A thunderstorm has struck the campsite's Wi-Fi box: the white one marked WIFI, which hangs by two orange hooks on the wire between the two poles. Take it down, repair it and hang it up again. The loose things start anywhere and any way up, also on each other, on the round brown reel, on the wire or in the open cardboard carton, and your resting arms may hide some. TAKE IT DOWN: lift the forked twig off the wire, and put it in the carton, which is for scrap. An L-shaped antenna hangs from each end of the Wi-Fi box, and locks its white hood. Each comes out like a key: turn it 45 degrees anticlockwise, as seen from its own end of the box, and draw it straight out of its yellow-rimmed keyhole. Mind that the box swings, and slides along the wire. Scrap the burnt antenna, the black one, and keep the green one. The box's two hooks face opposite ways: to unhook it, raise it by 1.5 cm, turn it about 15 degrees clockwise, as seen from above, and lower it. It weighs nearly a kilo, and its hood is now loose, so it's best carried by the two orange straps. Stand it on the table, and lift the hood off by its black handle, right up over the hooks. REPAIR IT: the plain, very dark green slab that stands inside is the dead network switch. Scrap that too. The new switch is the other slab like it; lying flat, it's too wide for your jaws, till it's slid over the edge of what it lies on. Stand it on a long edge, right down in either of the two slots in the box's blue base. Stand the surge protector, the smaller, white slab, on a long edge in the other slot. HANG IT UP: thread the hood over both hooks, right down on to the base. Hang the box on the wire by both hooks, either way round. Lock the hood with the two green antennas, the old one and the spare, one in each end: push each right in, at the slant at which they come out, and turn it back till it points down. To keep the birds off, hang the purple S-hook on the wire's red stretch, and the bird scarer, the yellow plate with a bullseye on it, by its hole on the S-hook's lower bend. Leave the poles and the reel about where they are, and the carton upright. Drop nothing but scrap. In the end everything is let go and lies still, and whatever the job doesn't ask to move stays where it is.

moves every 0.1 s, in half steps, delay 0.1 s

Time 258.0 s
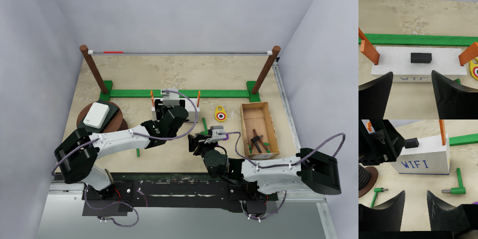C561 R515701345467513594589536526036 L492698375502534594600499498067

R531550501496506473500 L517540500479500504500
R532548502496506473500 L514542503480500502500
R532548502496506473500 L510542507483498502500
R530548502496506473500 L503542506486498502500
R530548502496506473500 L498538504487498501500
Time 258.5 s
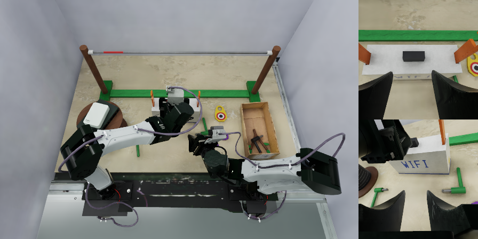C561 R515701345467513594589536526036 L495699376503539592600500496067

R530548502496506473500 L499532501489498500500
R530548502496506473500 L500530500489498500500
R530548502496506473500 L500530500490496501500
R530546502496506473500 L500528500490496501500
R524538502498506477500 L500528500492496500500
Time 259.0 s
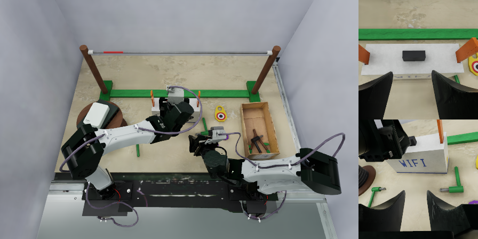C561 R516704345469515594591532525036 L495700376504540592600501496067

R517526503498504483500 L497528500492496500500
R513518502497502489500 L497530500492496500500
R510514502499502490500 L497530500492496500500
R508512500499502490500 L499530499492496500500
R508512500499502493500 L497530500492496500500
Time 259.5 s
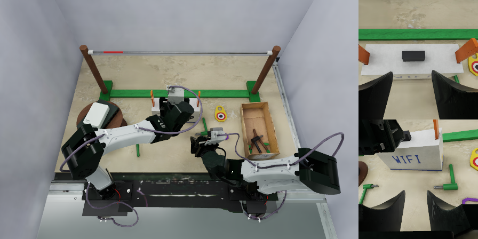C561 R517706345470516594593529524036 L495700376504540592600501496067

R508512503499502493500 L497530500492496500500
R508510503499502493500 L497530500492496500500
R507510502499502493500 L497530500492496500500
R507510502499500493500 L497530500492496500500
R507510502499500493500 L499528499493498501500
R507510502499502493500 L499520499493498501500
R506510500499500493500 L499510499
